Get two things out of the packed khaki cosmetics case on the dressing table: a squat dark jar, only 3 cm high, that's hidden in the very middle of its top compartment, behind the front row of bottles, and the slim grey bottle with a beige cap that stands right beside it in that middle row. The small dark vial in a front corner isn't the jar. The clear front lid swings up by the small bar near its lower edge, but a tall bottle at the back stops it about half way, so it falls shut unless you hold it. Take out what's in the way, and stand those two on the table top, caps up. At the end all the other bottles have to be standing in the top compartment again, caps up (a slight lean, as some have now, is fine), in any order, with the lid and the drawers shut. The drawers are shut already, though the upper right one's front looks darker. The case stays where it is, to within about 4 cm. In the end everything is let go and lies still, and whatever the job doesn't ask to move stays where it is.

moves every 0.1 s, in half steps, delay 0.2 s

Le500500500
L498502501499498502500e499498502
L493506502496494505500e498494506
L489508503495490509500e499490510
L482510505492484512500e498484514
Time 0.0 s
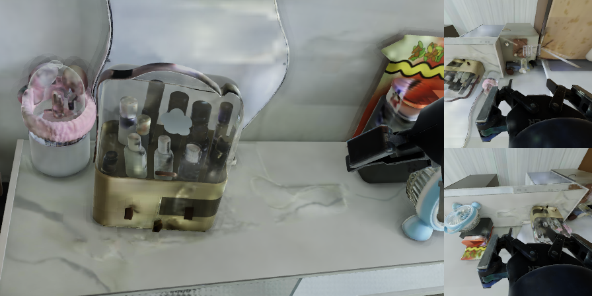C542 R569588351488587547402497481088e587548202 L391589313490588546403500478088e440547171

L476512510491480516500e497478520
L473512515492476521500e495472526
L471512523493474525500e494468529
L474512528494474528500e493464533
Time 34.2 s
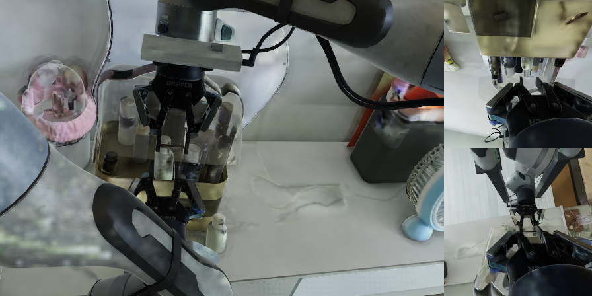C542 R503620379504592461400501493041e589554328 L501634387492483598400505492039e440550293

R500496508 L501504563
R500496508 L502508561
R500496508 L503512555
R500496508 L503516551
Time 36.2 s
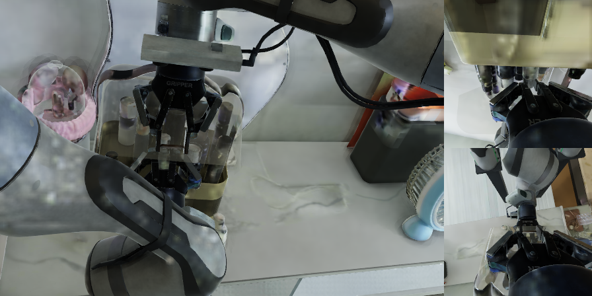C542 R503620379504592461400501493041e589554328 L499634401492483598400505492022e438554296

R500496508 L500502494
R500496508 L500502494
R500496508 L500496494
R500496508 L500490492
R500496508 L501474490e506472479
R500496508 L499460487e504462470
R500496508 L497454487
R500496508 L495448486
R500496508 L493452488
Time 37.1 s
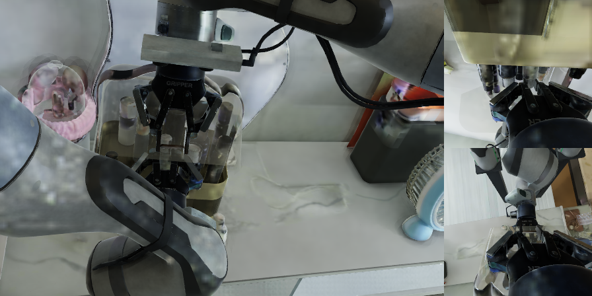C542 R503620379504592461400501493041e589554328 L500634401492483598400506493022e438554296

R500496508 L489458489
R500496508 L485464487
R500496508 L484470489
R500496508 L484472489
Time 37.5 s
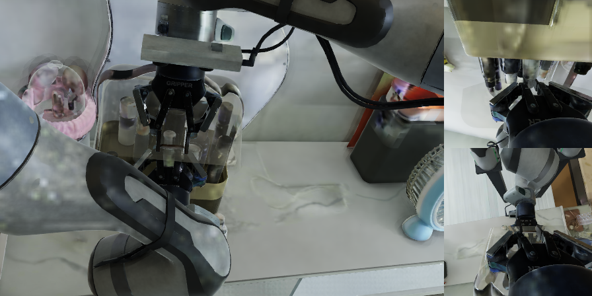C542 R503620379504592461400501493041e589554328 L501631400493482598400506494022e438552295

R500496508 L488470490
R500496508 L491468493
R500496508 L497474497
R500496508 L498484499
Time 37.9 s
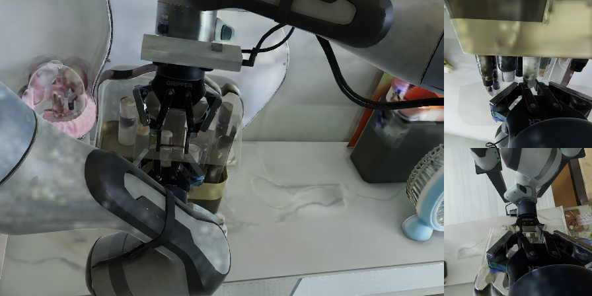C542 R503620379504592461400501493041e589554328 L500630399492483598400505492022e438550293

R500496508
R500496508 L501506502
R500496508 L501510504
R500496508 L501508504
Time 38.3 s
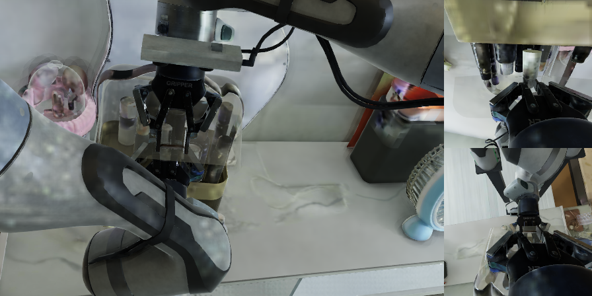C542 R503620379504592461400501493041e589554328 L499626399492482598400504493022e438547291

R500496508 L503508503
R500496508 L503506503
R500496508 L503506503
R500496508 L503506505
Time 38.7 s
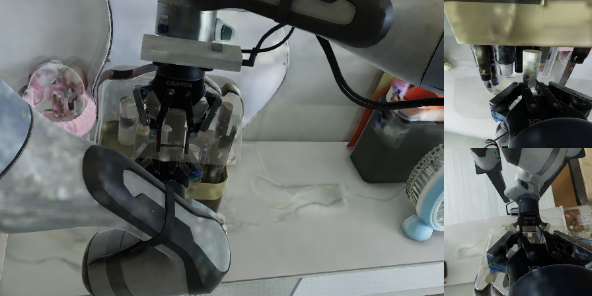C542 R503620379504592461400501493041e589554328 L499626399492482598400504493022e438547291

R500496508 L501506504
R500496508 L501506504
R500496508 L501504504
R500496508 L501502504
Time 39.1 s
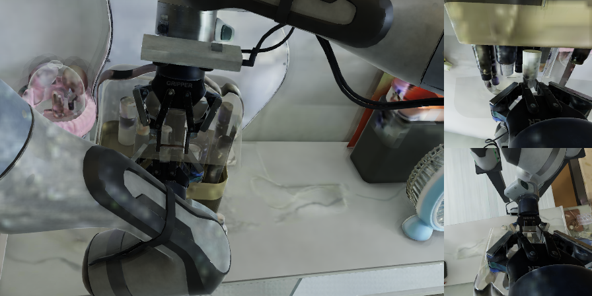C542 R503620379504592461400501493041e589554328 L499627398492483598400505493022e439547291

R500496508 L500498506
R500496508 L501496504
R500496508 L501496504
R500496508
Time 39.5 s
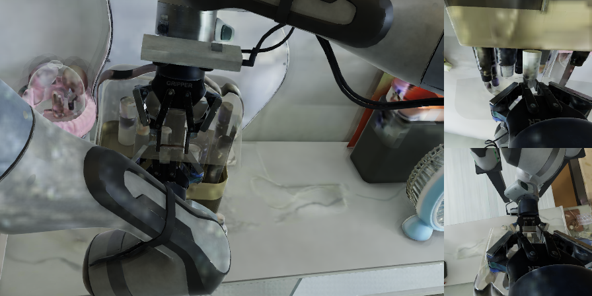C542 R503620379504592461400501493041e589554328 L499628399492483598400505493022e439548291

R500496508
R500496508
R500496508
R500496508
R500496508 L503498488
R500496508 L504496478
R500496508 L506496450
R500496508 L507498423
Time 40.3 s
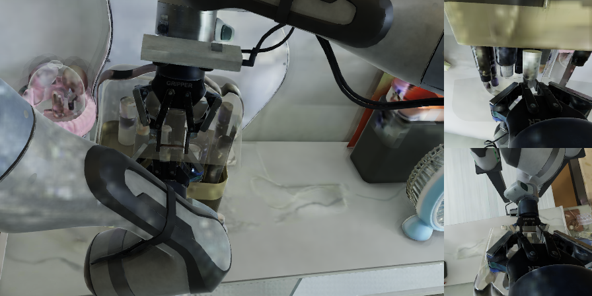C542 R503620379504592461400501493041e589554328 L499627399491482598400506492022e439548292

R500496508 L507504398
R500496508 L507506386
R500496508 L511508385
R500496508 L514514390
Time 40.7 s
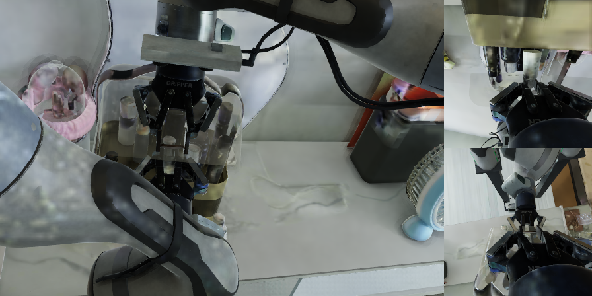C542 R503620379504592461400501493041e589554328 L502628391491482598400506492022e440548291

R500496508 L528512414498504501490e510498494
R500496508 L542510439e511510505
R500496508 L569510477498504499490
R500496508 L591514509
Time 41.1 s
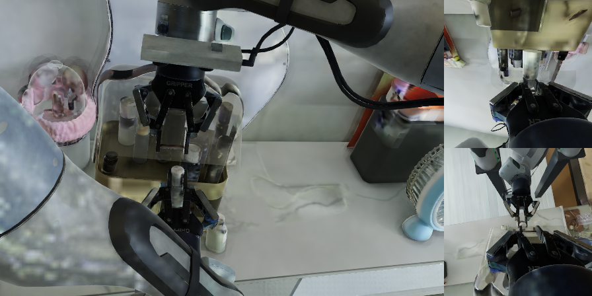C542 R503620379504592461400501493041e589554328 L508631377493482598400506494021e444548290

R500496508 L625514535499504504490
R500496508 L653516553499506504490
R500496508 L660522559499508504490
R500496508 L655528562499508504490
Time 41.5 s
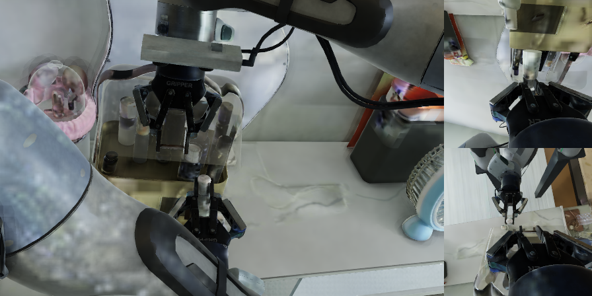C542 R503620379504592461400501494041e589554328 L521631376495482598400507496021e448553292

R500496508 L628544556498506506490e578584511
R500496508 L605558550500506506490e576582504
R500496508 L577582538500506506490
R500496508 L554600530501504504490
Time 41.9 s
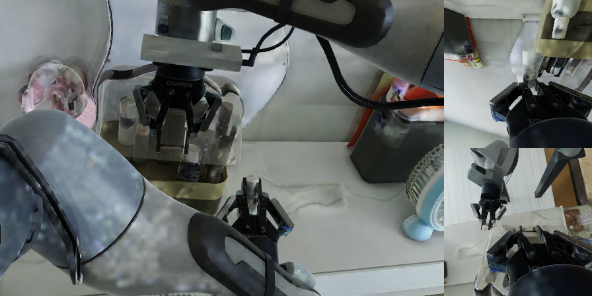C542 R503620379504592461400501494041e589554328 L541635383498483599400507499021e458565296

R500496508 L535616522
R500496508 L523622521e549594501
R500496508 L515602521e545578494
R500496508 L516576517
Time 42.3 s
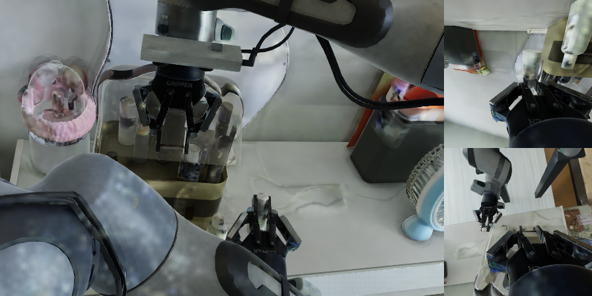C542 R503620379504592461400501494041e589554328 L548651386499484599400505500021e467577296

R500496508 L519546514
R500496508 L518528511
R500496508 L513510512
R500496508 L509508511
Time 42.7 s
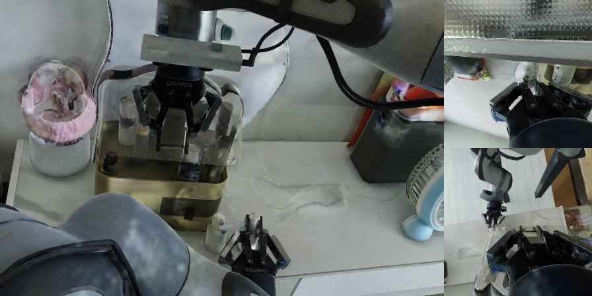C542 R503620379504592461400501494041e589554328 L548664386499482598400504500021e472587296

R500496508 L507508510
R500496508 L508508508
R500496508 L508508508
R500496508 L509508507
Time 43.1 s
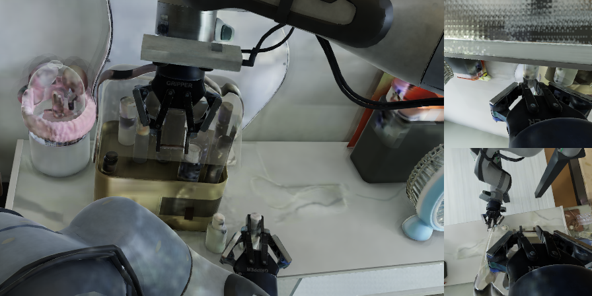C542 R503620379504592461400501494041e589554328 L549664387499482598400504499021e473588295

R500496508 L507508504
R500496508 L506508502
R500496508 L504508499
R500496508 L502508499
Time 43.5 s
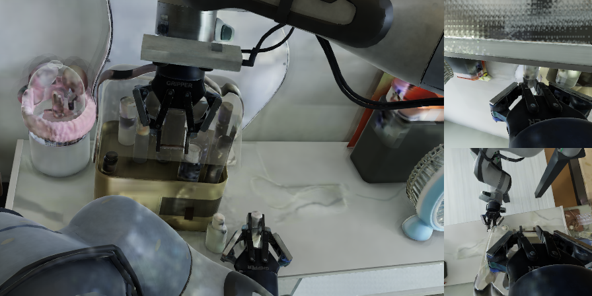C542 R503620379504592461400501494041e589554328 L549664388499482598400505500022e473588295

R500496508 L501506498
R500496508 L501506498
R500496508 L501506498
R500496508 L501506498
R500496508 L501506498
R500496508 L501506498
R500496508 L501506498
R500496508 L501506498500500500529
R500496508 L501506498500500500529
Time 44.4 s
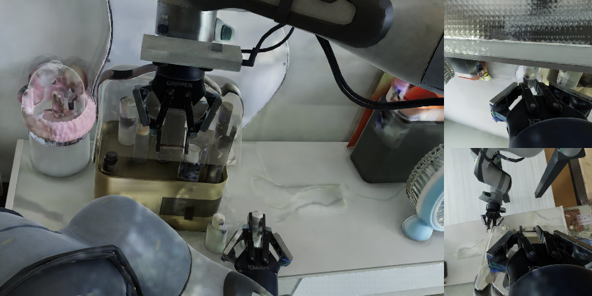C542 R503620379504592461400501494041e589554328 L550664388500482598400505501022e473588295

R500496508 L501506498498500499529
R500496508 L496496499502498501520
R500496508 L497480503504498499507
R500496508 L498470506
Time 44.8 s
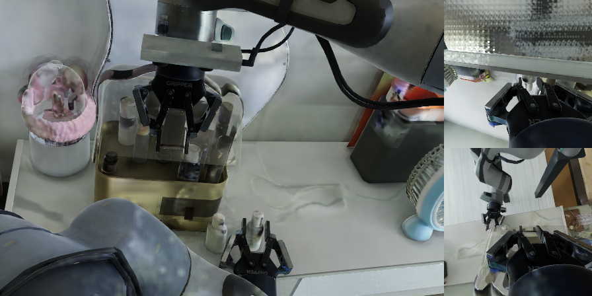C542 R503620379504592461400501494041e589554328 L550668387501485599400505502047e473589296

R500496508 L498470506
R500496508 L499476502
R500496508 L499484496
R500496508 L500488494
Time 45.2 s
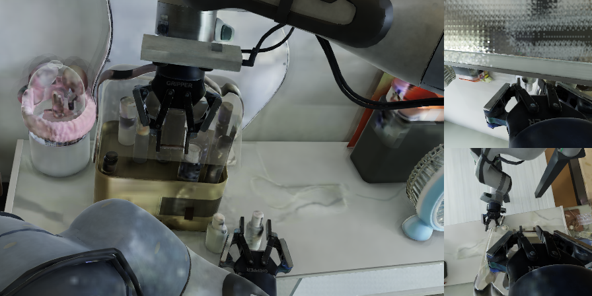C542 R503620379504592461400501494041e589554328 L550667388500484599400505501051e473590296

R500496508 L500492494
R500496508 L497496495
R500496508 L497488489
R500496508 L495482482
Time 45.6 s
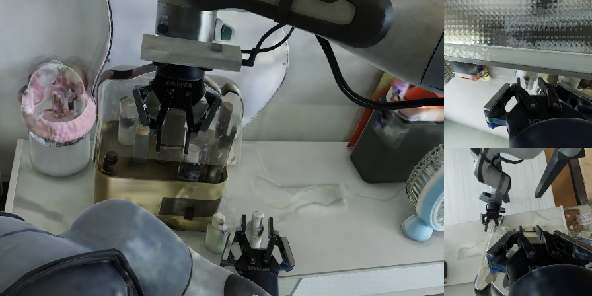C542 R503620379504592461400501494041e589554328 L550665388500482598400506501051e473589295

R500496508 L494456463
R500496508 L492432446
R500496508 L475414439
R500496508 L454404440493498502500
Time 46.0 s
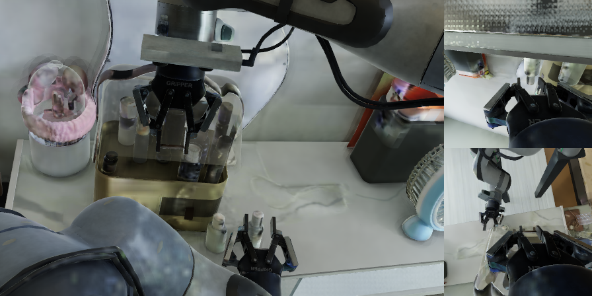C542 R503620379504592461400501494041e589554328 L551661386501481598400506502051e473586295

R500496508 L416402452493496504500
R500496508 L384402462490494506500
R500496508 L345418467488488507491
R500496508 L320432467483482508491
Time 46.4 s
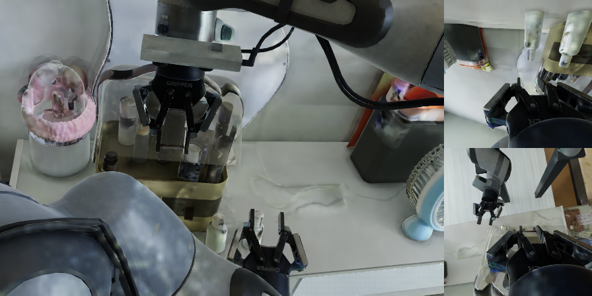C542 R503620379504592461400501494041e589554328 L548647378501479598400506502051e469573293

R500496508 L305454463481476509492
R500496508 L302470460479472509500
R500496508 L323482474479472507500
R500496508 L343490490480474505500
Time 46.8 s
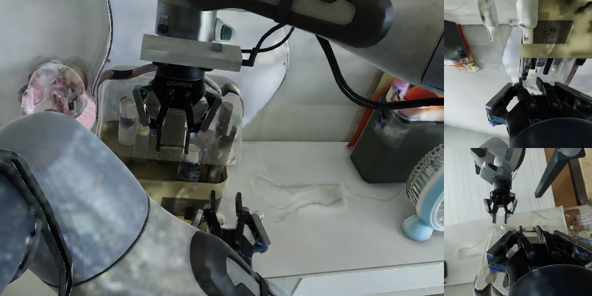C542 R503620379504592461400501494041e589554328 L525637375492485599400501492042e457555290

R500496508 L375494525482480503500e439452481
R500496508 L397498557485484500500e443472495
R500496508 L423502582488488499500
R500496508 L448506598490494499500
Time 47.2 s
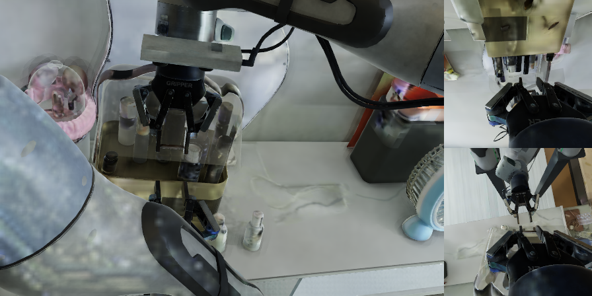C542 R503620379504592461400501494041e589554328 L502634376481490598402496481042e448545285

R500496508 L478504587493498502500
R500496508 L494502575
R500496508 L508506548
R500496508 L515510529
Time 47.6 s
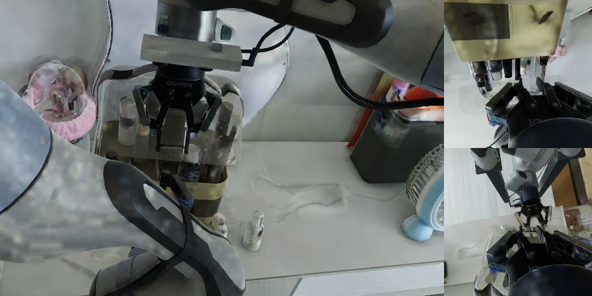C542 R503620379504592461400501494041e589554328 L492633387477493597403497476042e442544287

R500496508 L517514519
R500496508 L516516517
R500496508 L516516517
R500496508 L516516517
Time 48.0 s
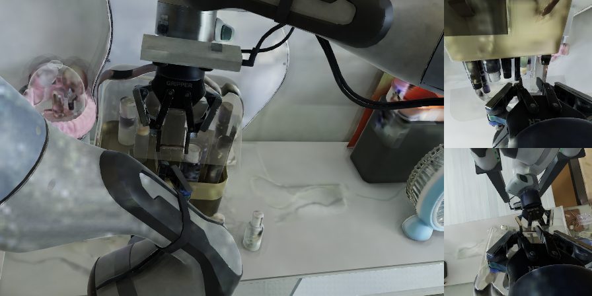C542 R503620379504592461400501494041e589554328 L491632390476493597403496476042e442544287

R500496508 L512514516
R500496508 L508512515
R500496508 L504510509
R500496508 L501506504
